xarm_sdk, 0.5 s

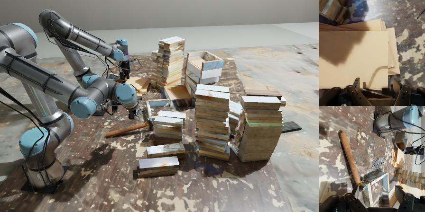R 351 -3 224, -10 76 -64, -8 64 77, 77. L 139 599 88, 0 5 -100, -13 -99 -5, 73. Camera 613 -978 819, -12 85 -51, 99 14 0
right.set_servo_cartesian([351.4, -3.5, 224.0, 130.1, -0.2, -172.3])
right.set_gripper_position(743)
left.set_servo_cartesian([139.4, 599.2, 88.1, -177.3, 0.1, -7.6])
left.set_gripper_position(704)

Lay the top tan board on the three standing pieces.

right.set_servo_cartesian([351.5, -3.6, 224.2, 130.1, -0.2, -172.3])
right.set_gripper_position(738)
left.set_servo_cartesian([170.8, 592.1, 64.4, -177.3, 0.2, -7.6])
left.set_gripper_position(708)
